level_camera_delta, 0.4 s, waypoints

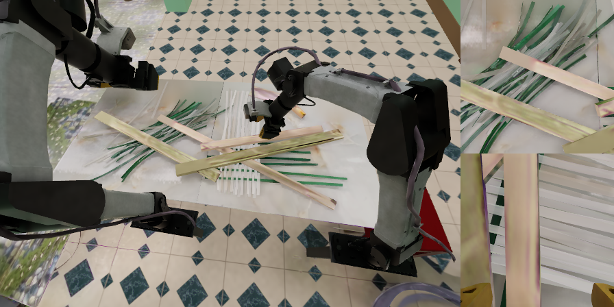R 66 532 392, -50 86 -2, -15 -7 99, 58. L -269 304 379, 5 87 49, 99 2 -14, 94. Camera 619, -6 88 48, 100 7 0

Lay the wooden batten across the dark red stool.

R497533492495500498499 L500500500
